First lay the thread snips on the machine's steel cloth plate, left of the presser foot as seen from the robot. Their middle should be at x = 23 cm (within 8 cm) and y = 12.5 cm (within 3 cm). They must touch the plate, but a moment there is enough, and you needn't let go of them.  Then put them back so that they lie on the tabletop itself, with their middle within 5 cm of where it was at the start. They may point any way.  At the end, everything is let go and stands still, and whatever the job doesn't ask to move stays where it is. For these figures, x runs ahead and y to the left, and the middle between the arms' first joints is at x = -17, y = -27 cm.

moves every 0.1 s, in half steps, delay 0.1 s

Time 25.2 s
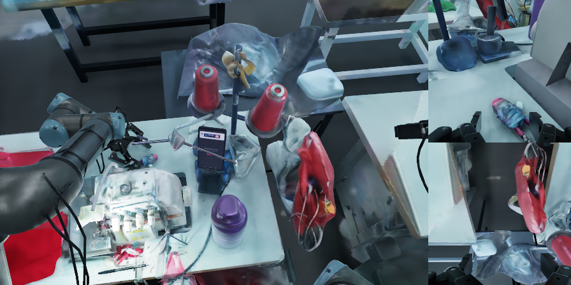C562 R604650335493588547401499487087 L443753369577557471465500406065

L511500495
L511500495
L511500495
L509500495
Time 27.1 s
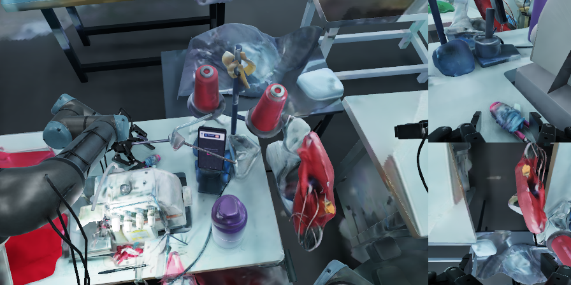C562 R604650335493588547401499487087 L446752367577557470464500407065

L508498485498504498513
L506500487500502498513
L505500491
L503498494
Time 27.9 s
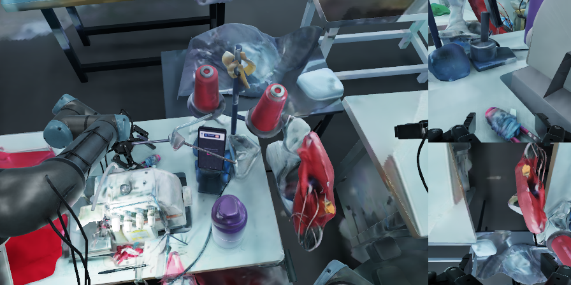C562 R604650335493588547401499487087 L447751365577556468462500408078

hold
L503502496499502504500
L503502492501502506500
L505504491501502508500
L506504489503502508500
L506506489503502508500
L505504491503502506500
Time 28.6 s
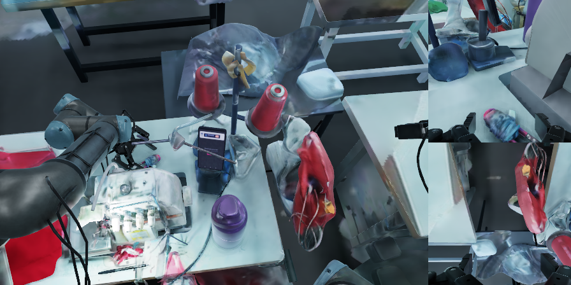C562 R604650335493588547401499487087 L448751364575558468461500408078

L503506492501502506500
L503508494
L501508496
L500510498
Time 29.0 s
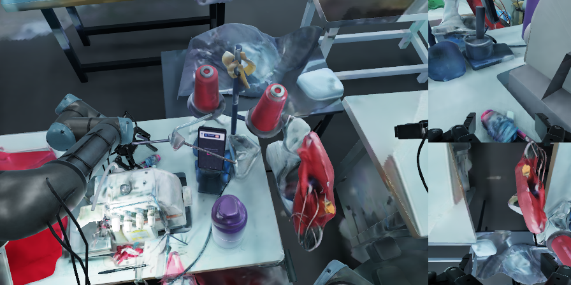C562 R604650335493588547401499487087 L448752363573560468460500408078

L500510500
L500510500
L500512500
L500512498
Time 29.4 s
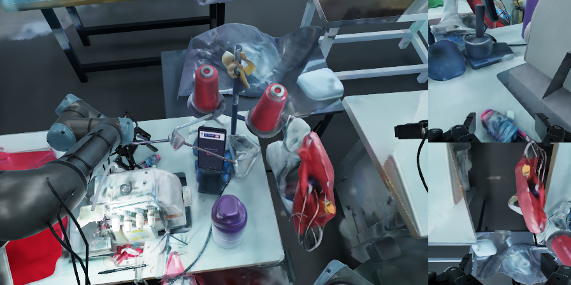C562 R604650335493588547401499487087 L448752363573561468460500408078

L500514498
L500514498
L500514498
L498514498
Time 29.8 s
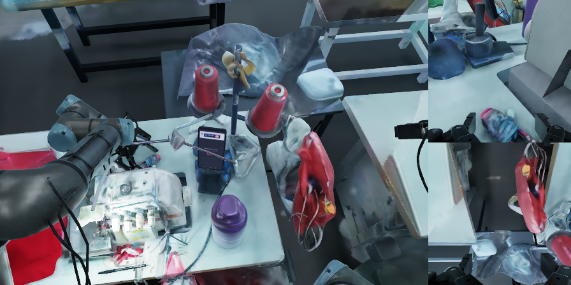C562 R604650335493588547401499487087 L448753363573561468460500408078

L498514498
L498512498
L498510498
L498508498
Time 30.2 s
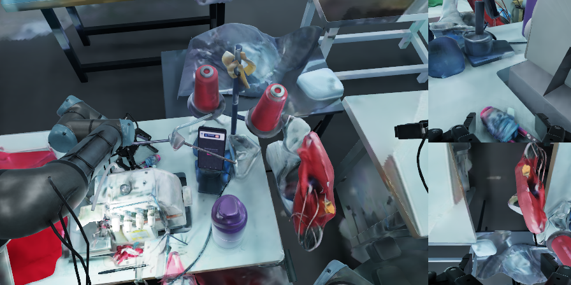C562 R604650335493588547401499487087 L449754363573561468460500408078

L498506500
L500506500
L500504500
hold
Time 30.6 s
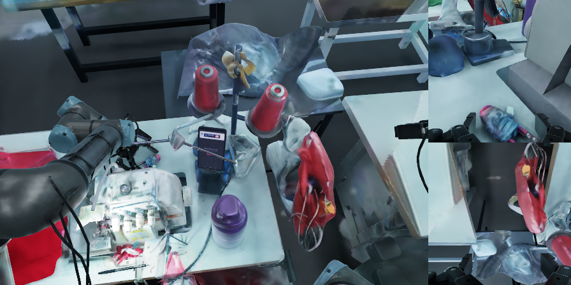C562 R604650335493588547401499487087 L448755363573561468460500408078

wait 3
L493498509
L488498517
L488498517
L485500520
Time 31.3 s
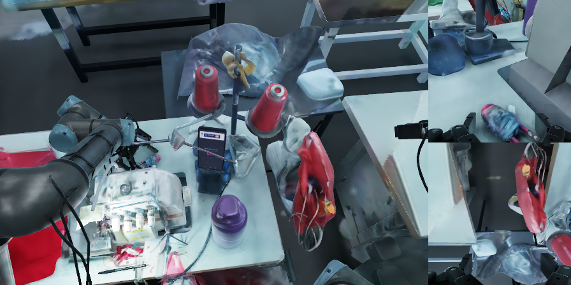C562 R604650335493588547401499487087 L448755364573561468460499408078

L485500522500498500500
L485500522
L487500521500496500500
L487500521
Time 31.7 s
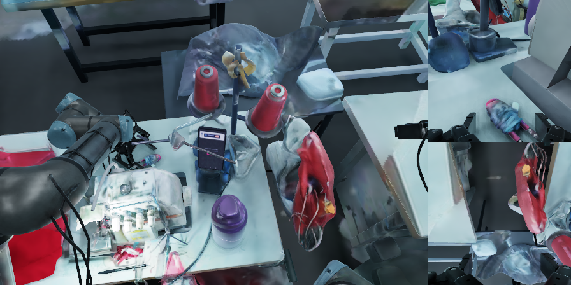C562 R604650335493588547401499487087 L446755366573561468460500408078

L489500521
L489500519500496498500
L491500519
L492500517
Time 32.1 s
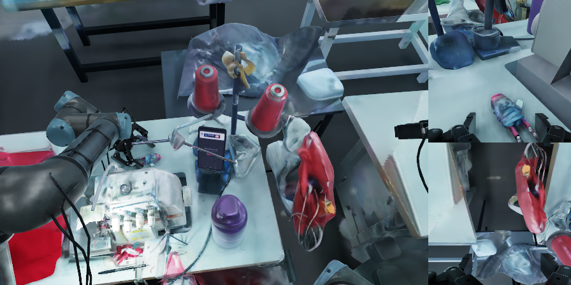C562 R604650335493588547401499487087 L445755369573561469462500408078

L492500515
L494500513
L494500511500498500500
L494500511
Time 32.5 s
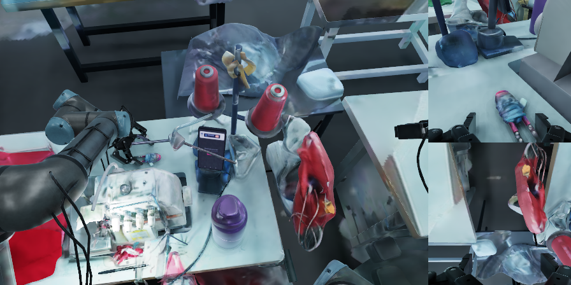C562 R604650335493588547401499487087 L444755371574560470462500407078

L496500512
L497500510
L497500510
L497500508500498500500
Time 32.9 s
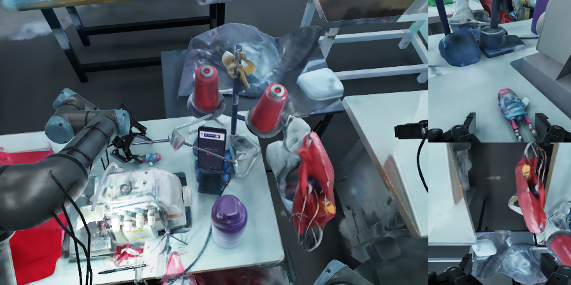C562 R604650335493588547401499487087 L444755372574560470463500407078

L497500508
L497500508
L497500508
L497500508
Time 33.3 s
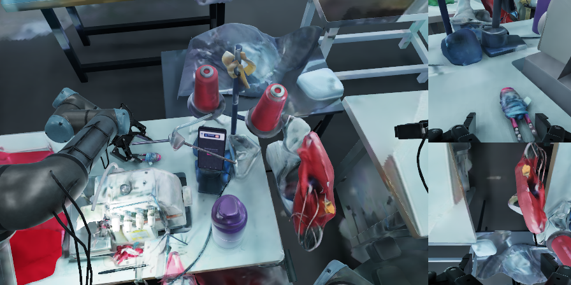C562 R604650335493588547401499487087 L444755373574561471463500407078

L497500508500498500500
L497500508
L497500508
L497500508
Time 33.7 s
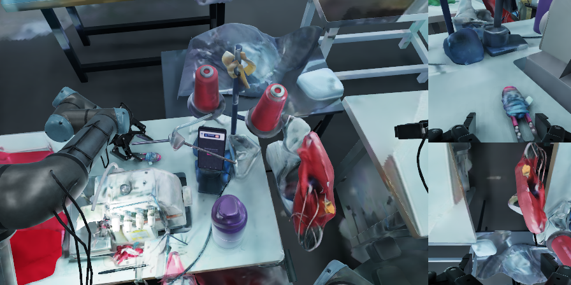C562 R604650335493588547401499487087 L443755374574561471464500407078

L497500506
hold
hold
hold
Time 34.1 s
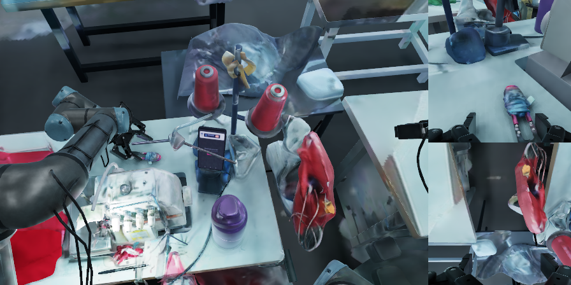C562 R604650335493588547401499487087 L443755375574561471464500407078

hold
L506498489498498498500
L513496479
L518494472498496498500
L526490469498494498492
L532488468498494498492
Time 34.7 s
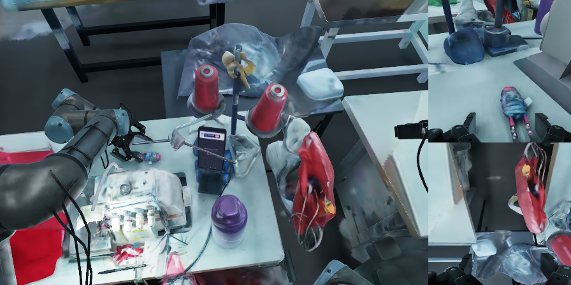C562 R604650335493588547401499487087 L444755373575560472465499406078

L530490474498496498492
L529490478
L529490482498496500490
L524490485498498500488
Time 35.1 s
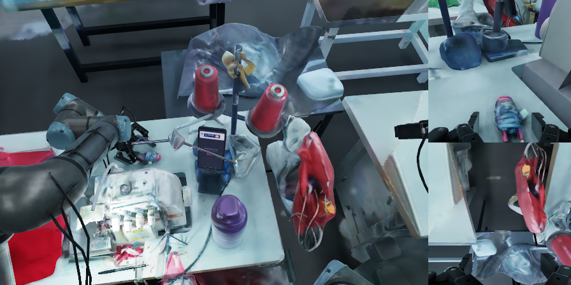C562 R604650335493588547401499487087 L447755370576559473467499406070

L520492488498498500488
L513494492500498500460
L509494495500500500460
L506496497500500500460
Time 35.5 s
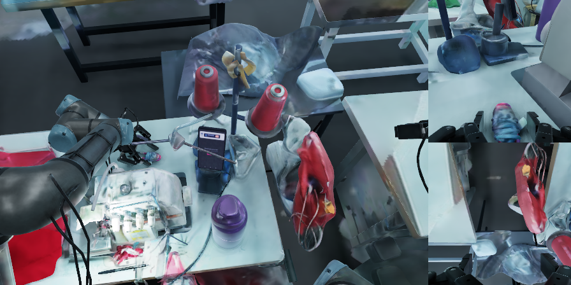C562 R604650335493588547401499487087 L449754368577558473468498405058

L504496499500500500460
L504496499500500500460
L502496500502500500464
L502496500502500500464
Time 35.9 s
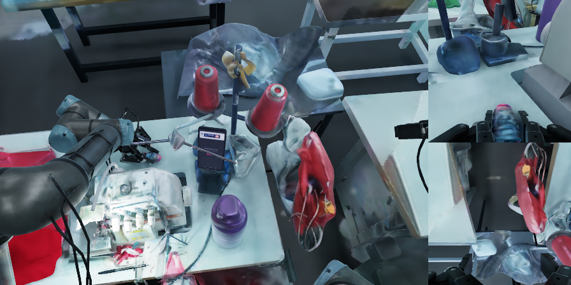C562 R604650335493588547401499487087 L450754368577558473469497405036

L500498500502500500464
hold
hold
hold
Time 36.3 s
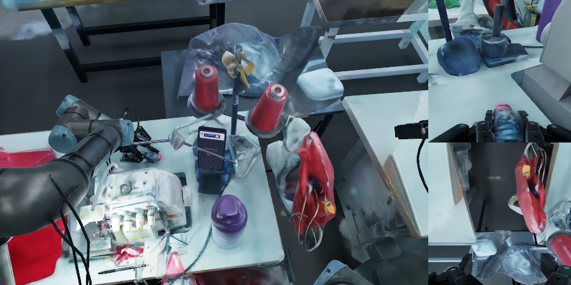C562 R604650335493588547401499487087 L450753368577559474469498405036

hold
L484480496
L469460492
L438436482498504500490
L411418474500506500490
L389406467500510500490
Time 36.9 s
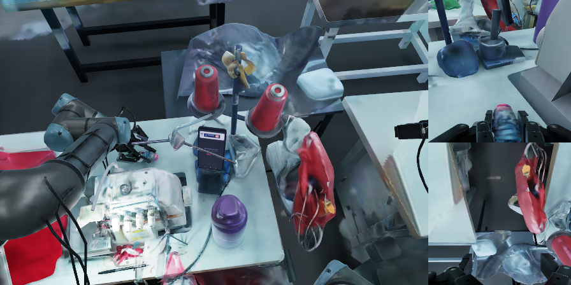C562 R604650335493588547401499487087 L447750367576559473468498405036

L374402463500512500490
L364400460500512500490
L358402457500512500490
L356402457500512498490
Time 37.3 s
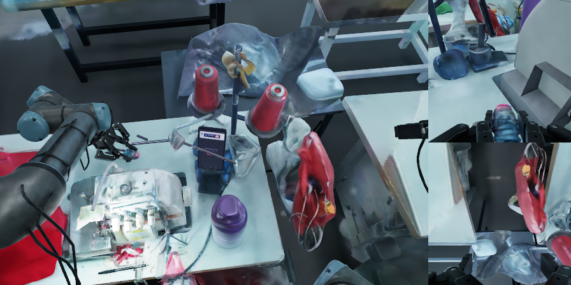C562 R604650335493588547401499487087 L433738363575559470464498407036

L355402455500512498490
L355402455500512498490
L355402455500512500490
L390426465500510500490
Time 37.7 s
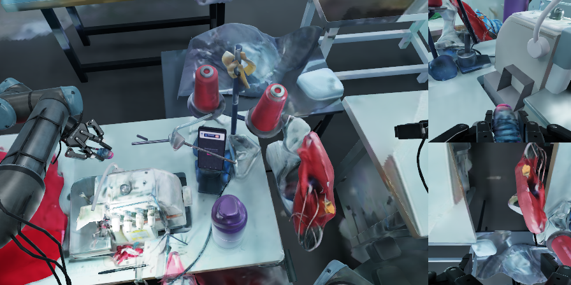C562 R604650335493588547401499487087 L415727358574558466459498409036

L423448476500506500490
L455470486
L477484493
L488492496
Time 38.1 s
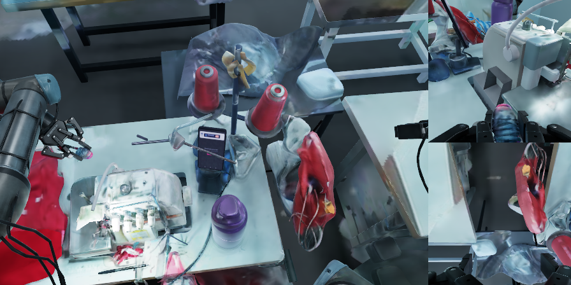C562 R604650335493588547401499487087 L405720355572559464456498410036

L494496499
L496498499
hold
hold
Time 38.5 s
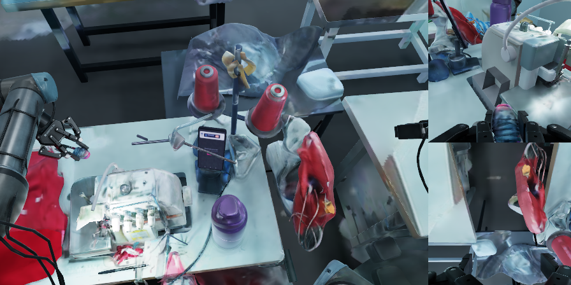C562 R604650335493588547401499487087 L403719354572558464456498410036

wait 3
L509514461500516502490
L517540369502552502490
L519558279502588502490
L515550298502582500490
L506544301500580498490
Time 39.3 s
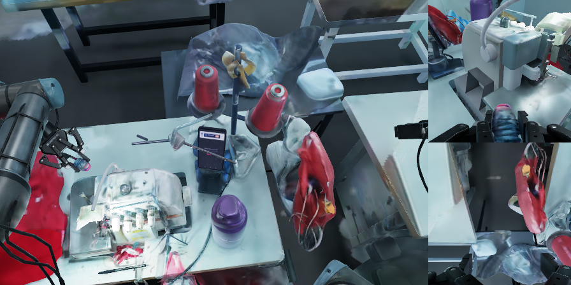C562 R604650335493588547401499487087 L405723342565559452442498419036

L500526365498556498490
L499516413498536498490
L498508451498520500490
L499504476500510500490
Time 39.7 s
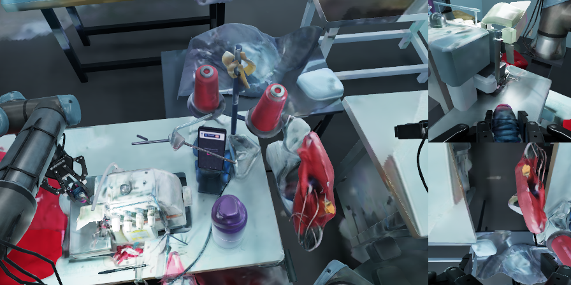C562 R604650335493588547401499487087 L405727323551559437423498436036

L500500488
L501500494
hold
hold
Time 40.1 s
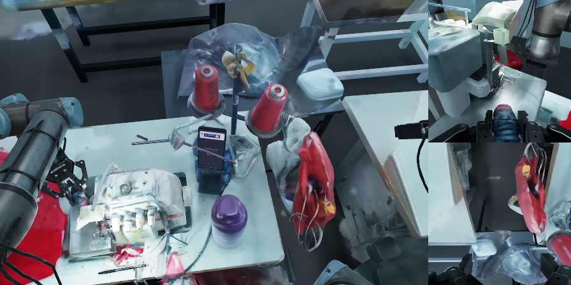C562 R604650335493588547401499487087 L405727321549559435421498439036

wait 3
L500502502
L500504502
L500506502
L500508500
L500508500
L500510500
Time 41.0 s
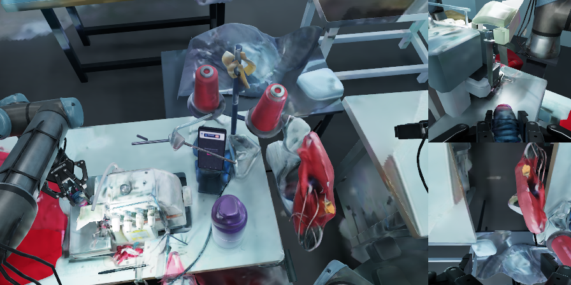C562 R604650335493588547401499487087 L405727321548559436421499439036

L500510498
L500512498
L500512498
L500512498
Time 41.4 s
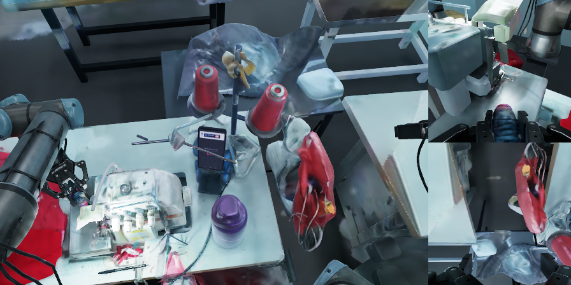C562 R604650335493588547401499487087 L405728321548559436421499439036

L500512498
L500512498
L500512498
L500510498
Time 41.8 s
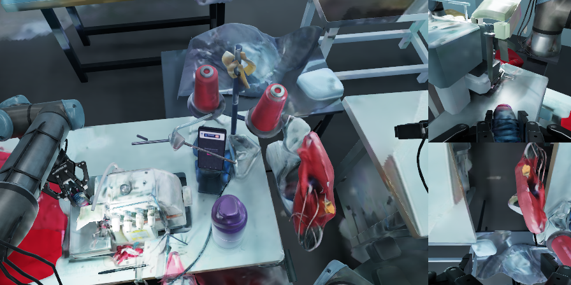C562 R604650335493588547401499487087 L405729321548559436421499439036

L500510498
L500510498
L500512500
L500512500
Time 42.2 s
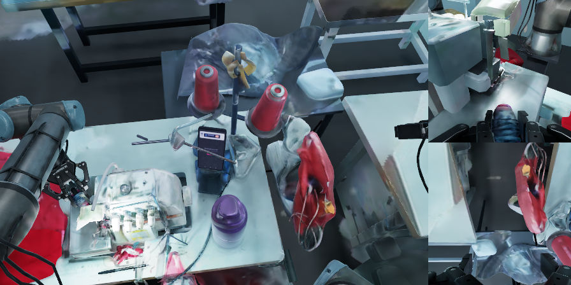C562 R604650335493588547401499487087 L405730321548559436421499439036

L502512500
L500500500
hold
L500498500
L500496500
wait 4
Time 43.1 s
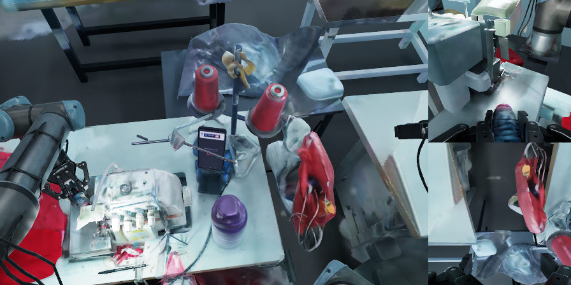C562 R604650335493588547401499487087 L405730321549559436421498439036

hold
L496478514500498500490
L492456529500494500490
L486438557500480500490
L479426580500466500490
L475422600500452500490
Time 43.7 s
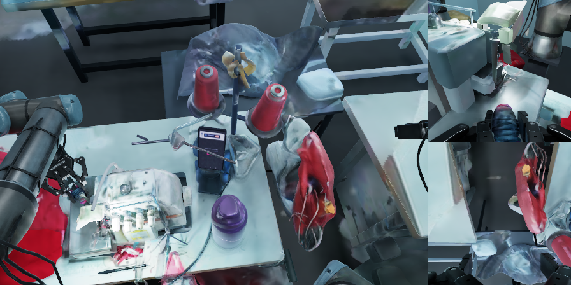C562 R604650335493588547401499487087 L405726325550559437423499437036

L471420613498444500490
L470420621498440500490
L469420625498438500490
L475440596498452500490
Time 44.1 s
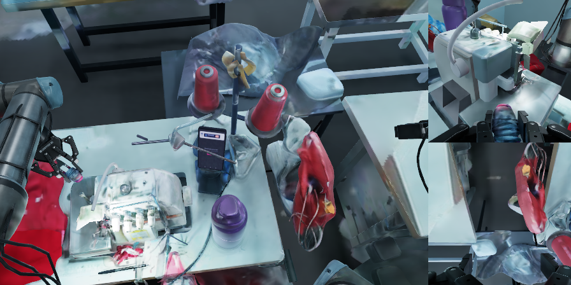C562 R604650335493588547401499487087 L402716338562559449438498422036

L481460566500468500490
L489478537500482498490
L493490519500490498490
L495498509
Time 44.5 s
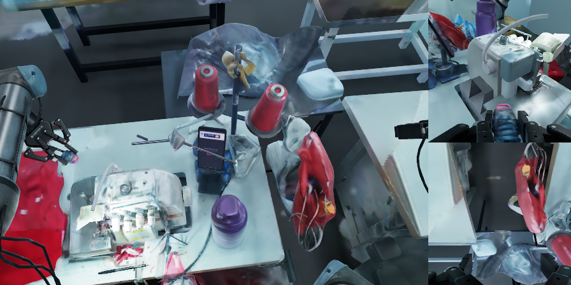C562 R604650335493588547401499487087 L400710347570559459451498413036

L497500504
hold
hold
hold
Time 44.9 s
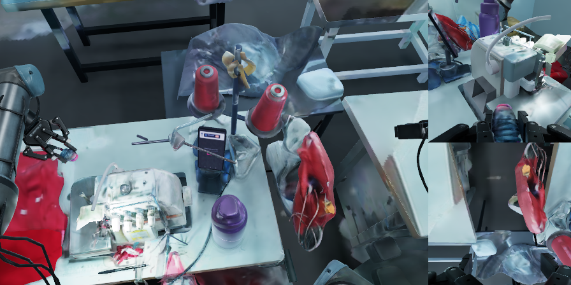C562 R604650335493588547401499487087 L399709348571559461453499412036

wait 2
L505510505
L522530517500498502490
L547560539499496504490
L581594559501492504490
L613624575501488504490
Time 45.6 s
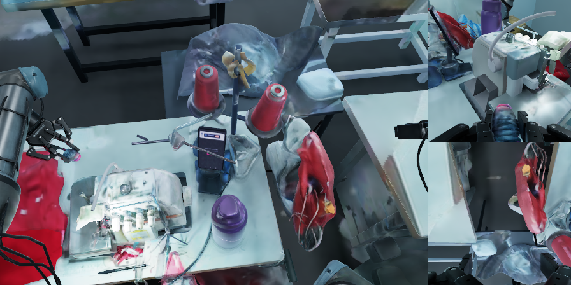C562 R604650335493588547401499487087 L401713350571559461453498412036

L640646583502486502490
L661658580500486502490
L672660571500486500490
L674650557500486498490
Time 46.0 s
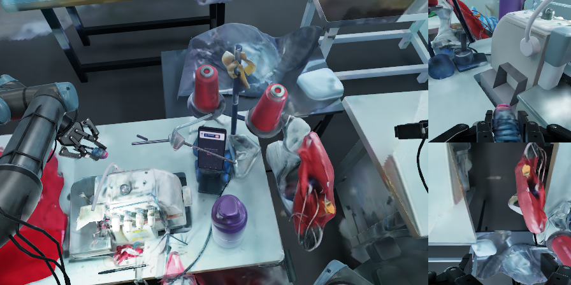C562 R604650335493588547401499487087 L416729359572560466458498409036

L664634542499488496490
L642610527499490496490
L609580516499492496490
L572552507
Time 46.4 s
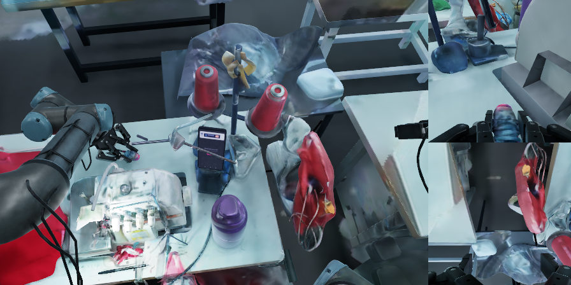C562 R604650335493588547401499487087 L436746365574559469463498407036

L544530504
L524514501
L512506502
L506502501
